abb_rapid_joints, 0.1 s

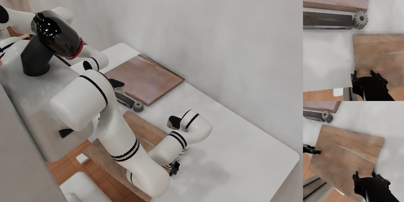R joints 8 108 -85 -86 40 100 -26, 215 -275 29, -10 23 -97, 42 -87 -25, 59. L joints -62 -103 160 89 -67 -56 -88, 191 19 28, -10 -20 -98, 5 -98 19, 59. Camera -174 -562 894, 52 47 -71, 68 -73 1
T_ROB_R: MoveAbsJ [8.0,107.9,-85.5,-85.7,39.9,100.2,-25.9], vmax, fine, tool0;
T_ROB_R: g_MoveTo 59.4;
T_ROB_L: MoveAbsJ [-61.8,-102.7,160.5,88.6,-66.7,-56.0,-88.2], vmax, fine, tool0;
T_ROB_L: g_MoveTo 59.4;

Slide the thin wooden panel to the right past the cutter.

T_ROB_R: MoveAbsJ [8.2,112.3,-87.6,-88.9,39.1,101.6,-22.2], vmax, fine, tool0;
T_ROB_L: MoveAbsJ [-57.7,-97.0,160.2,92.1,-69.5,-54.1,-81.8], vmax, fine, tool0;
